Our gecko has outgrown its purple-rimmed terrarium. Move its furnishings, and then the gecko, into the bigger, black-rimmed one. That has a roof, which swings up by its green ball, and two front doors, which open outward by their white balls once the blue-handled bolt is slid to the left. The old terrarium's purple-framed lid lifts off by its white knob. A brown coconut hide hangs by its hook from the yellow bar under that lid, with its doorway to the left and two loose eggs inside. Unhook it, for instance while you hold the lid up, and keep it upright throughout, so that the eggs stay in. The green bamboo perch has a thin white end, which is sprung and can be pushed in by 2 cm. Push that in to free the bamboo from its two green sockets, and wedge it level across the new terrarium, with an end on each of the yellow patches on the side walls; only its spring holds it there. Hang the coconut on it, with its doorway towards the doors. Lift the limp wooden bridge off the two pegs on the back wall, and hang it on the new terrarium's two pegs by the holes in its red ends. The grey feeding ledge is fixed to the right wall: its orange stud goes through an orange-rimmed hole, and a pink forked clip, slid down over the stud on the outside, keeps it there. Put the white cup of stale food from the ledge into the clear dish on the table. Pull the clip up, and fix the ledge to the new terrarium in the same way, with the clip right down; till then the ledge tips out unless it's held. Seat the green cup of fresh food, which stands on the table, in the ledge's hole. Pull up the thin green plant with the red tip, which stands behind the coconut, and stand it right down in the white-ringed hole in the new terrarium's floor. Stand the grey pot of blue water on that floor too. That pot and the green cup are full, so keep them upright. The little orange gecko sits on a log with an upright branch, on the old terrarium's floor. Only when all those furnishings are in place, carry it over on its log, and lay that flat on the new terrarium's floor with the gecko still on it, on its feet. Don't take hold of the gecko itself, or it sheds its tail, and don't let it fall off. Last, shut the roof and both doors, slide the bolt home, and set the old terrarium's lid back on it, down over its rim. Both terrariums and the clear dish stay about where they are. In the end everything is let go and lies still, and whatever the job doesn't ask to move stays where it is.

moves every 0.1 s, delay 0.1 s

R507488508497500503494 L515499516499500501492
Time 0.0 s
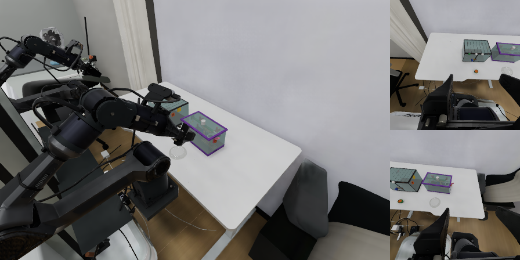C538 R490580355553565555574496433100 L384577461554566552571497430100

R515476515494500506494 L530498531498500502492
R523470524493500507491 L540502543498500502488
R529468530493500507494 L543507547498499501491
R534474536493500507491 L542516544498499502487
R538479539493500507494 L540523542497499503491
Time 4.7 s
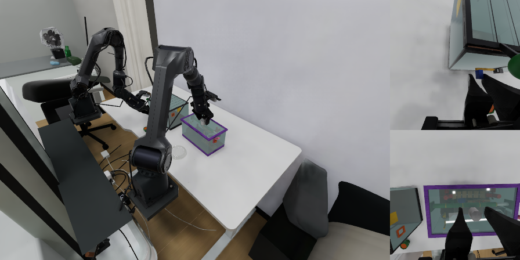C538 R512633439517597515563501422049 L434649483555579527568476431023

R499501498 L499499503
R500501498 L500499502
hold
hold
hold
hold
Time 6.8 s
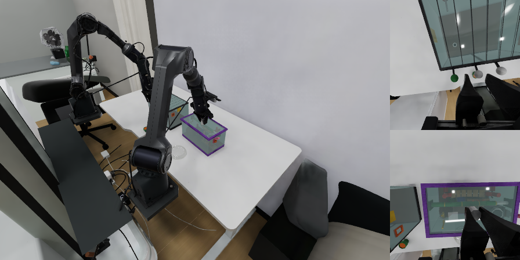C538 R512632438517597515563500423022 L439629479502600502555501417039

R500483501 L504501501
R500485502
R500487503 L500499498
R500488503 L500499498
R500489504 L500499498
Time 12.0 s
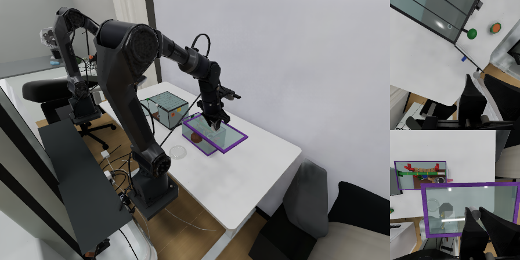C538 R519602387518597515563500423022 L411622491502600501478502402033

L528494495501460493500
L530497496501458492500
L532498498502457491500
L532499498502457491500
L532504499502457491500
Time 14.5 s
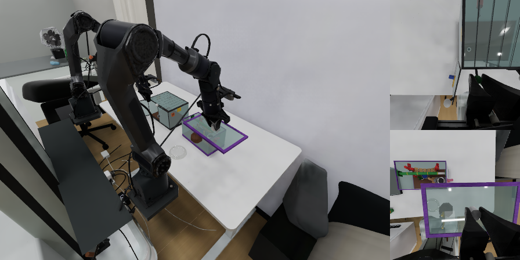C538 R519602387518597515563500423022 L431629488512599512569500427017

L501500500500500499484
L501500500500500499484
L501500500500500500484
L504480503503501497490
L507459507506500494490
L513444513508500492490
L518437518509500491490
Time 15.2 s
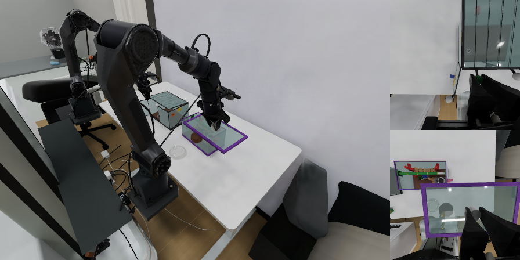C538 R519602387518597515563500423022 L432621490516598515569500427017

L525439524509500491490
L530440529509500490490
L536445534510501489490
L541448539511501488490
L545456543511501488490
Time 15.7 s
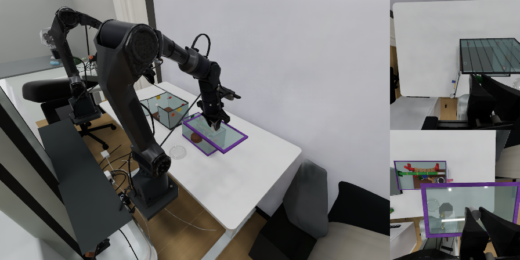C538 R519602387518597515563500423022 L443600500525593525569501428017

L545466543510501489490
L544477542508501491490
L544483542508501491490
L546491544508501491490
L546497544509501490490
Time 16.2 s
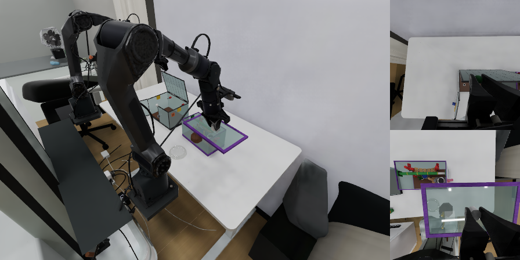C538 R519602387518597515563500423022 L461592517536586536569501428017

L541503539508501491490
L536507534507501492490
L527506525505500494490
L520505518504500495490
L512501511503500497490
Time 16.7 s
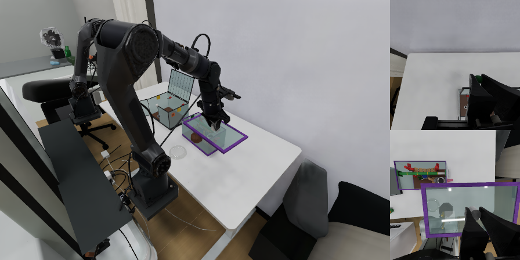C538 R519602387518597515563500423022 L475596530544579542569500428017

L508499506502501497490
L505497503502501498520
L504496502501500498520
L503496502501500499515
L501497501
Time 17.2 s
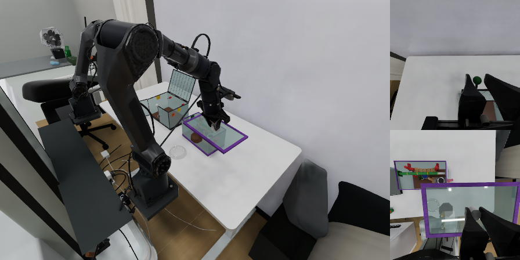C538 R519602387518597515563500423022 L477597531546578543569500427035

L500497501
L499497501
L499497501
L499498501
L499498501
hold
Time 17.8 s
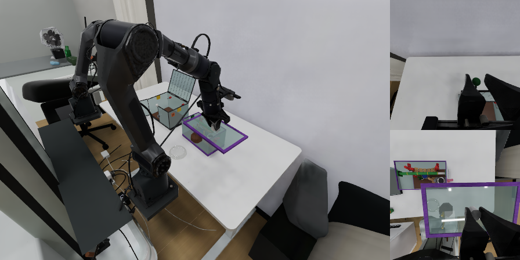C538 R519602387518597515563500423022 L477596532546577544569500427035

hold
hold
hold
hold
L486492486502500498500
L472484472504500496500
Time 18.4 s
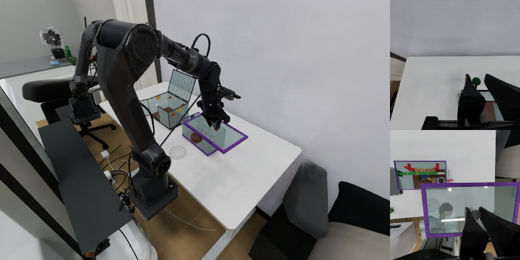C538 R519602387518597515563500423022 L476596531545578544569501427035

L467492456500500499500
L470502448495501503500
L473515443491500507500
L471522441488499510500
L471528441486497513500
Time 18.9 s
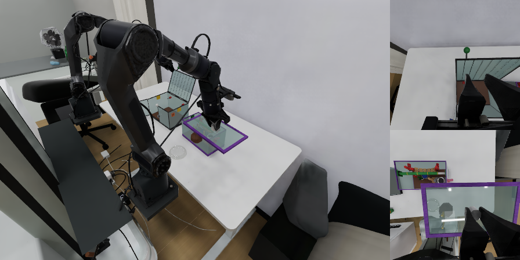C538 R519602387518597515563500423022 L463595511542582539569500427035

L472531442484496514500
L475535442482494516500
L477539441479492517500
L479541441478490518500
L478545440477490519500
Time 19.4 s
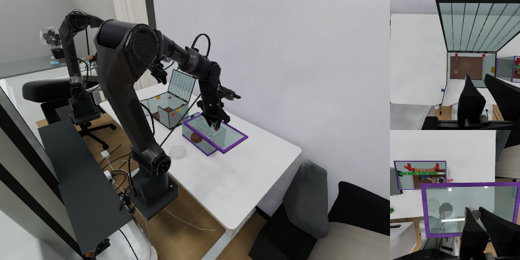C538 R519602387518597515563500423022 L454607489521595522573499432035

L479547445479491518500
L481547450481492516500
L486545466487494511500
L490542479492496507500
L494531490496497504500
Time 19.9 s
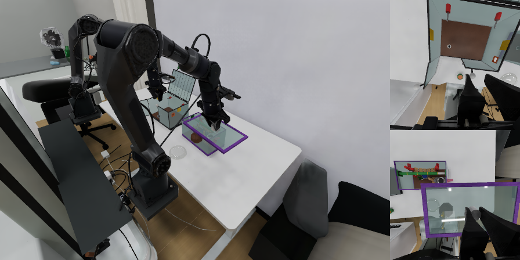C538 R519602387518597515563500423022 L449623473502600502579500439035

L497522494498498502500
L497513495
L496509495
L496507495
L496507495
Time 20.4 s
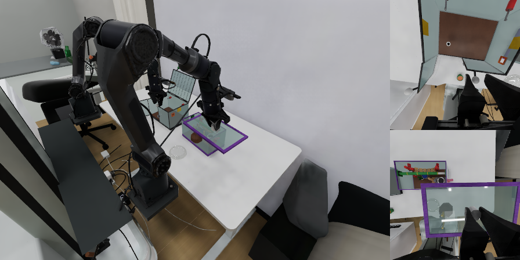C538 R519602387518597515563500423022 L449627473501600502580500439035

L496507495
L496505495
L498503497
L499501498
hold
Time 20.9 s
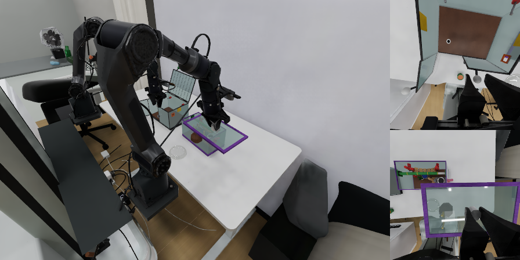C538 R519602387518597515563500423022 L448628472500600501580500440035

hold
L500500500500500500474
L500500500500500500474
L500500500500500500486
L500500500500500500493
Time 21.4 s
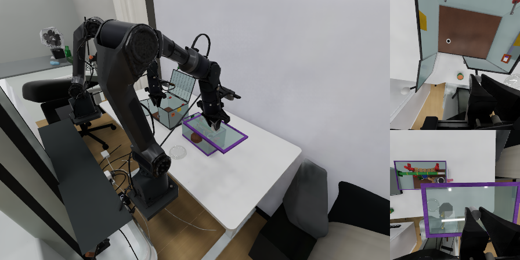C538 R519602387518597515563500423022 L448628472500600501580500440017

L500500500500500500493
L500500500500500500493
L494501487499492499490
L487501473499483499490
L487501461499477499504
L492501456499474499500
L501501456498474499500
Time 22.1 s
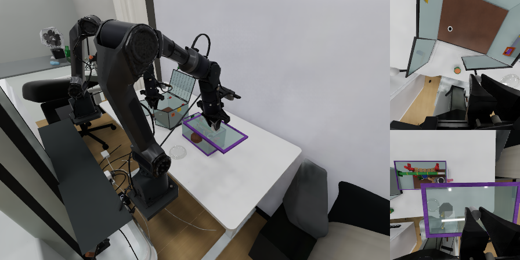C538 R519602387518597515563500423022 L444628461500600501591500458017

L508501457498474499490
L516500459499474499490
L522500461499473500504
L528500467498474500500
L532500473499475500500
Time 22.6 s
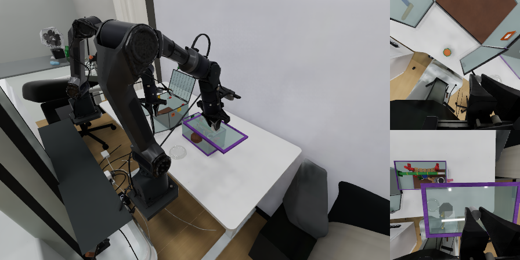C538 R519602387517597515563500423022 L450628445501600500600499492017

L527500482499481501490
L521500489499486501490
L512500495499492501504
L507500497499494500500
L504500498499496500518
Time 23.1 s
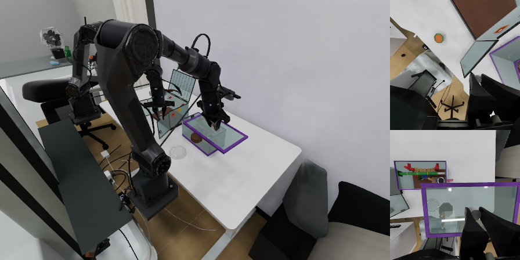C538 R519602387517597515563500423022 L458628440501600500599499511017

L503500499500498500517
L503500499500499500511
L504498500
L504498501
L503498501
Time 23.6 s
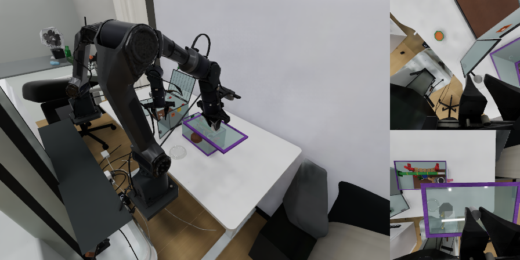C538 R519602387517597515563500423022 L459629440501600500599499513033

hold
hold
hold
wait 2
L502484501501507500500
L506467503502514498500
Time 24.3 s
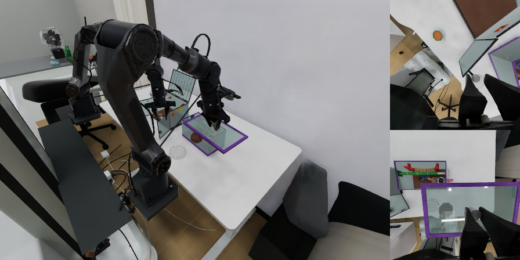C538 R519602387517597515563500423022 L460628440501600500599499513033

L513469505505526496500
L519478506507536494500
L522490507508542493500
L523495507509544493500
L525498507509544492500
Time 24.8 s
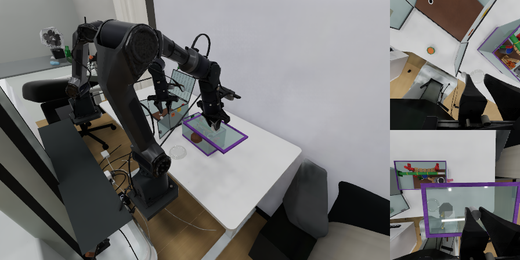C538 R519602387517597515563500423022 L466620442508600504595494469033

L527499507508544492500
L528499507508544492500
L528499508508544492500
L528498510509544491500
L528498510509543491500
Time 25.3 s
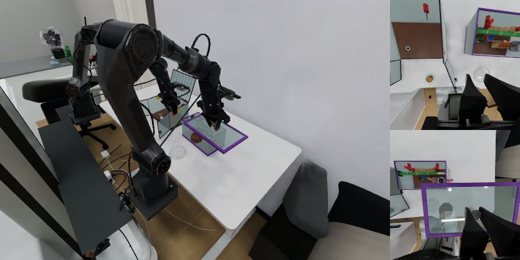C538 R519602387517597515563500423022 L475621443519598504560492420033

L528497509508543491500
L528497508508543491500
L528497507508543491500
L527497507508542491500
L527497507508542491496
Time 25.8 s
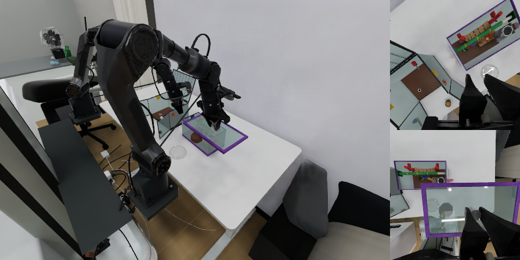C538 R519602387517597515563500423022 L485621446529596499503498400033

L527496507508542491500
L527496508508542491500
L526496508508542491500
L526499506508542492500
L526503505508542493500
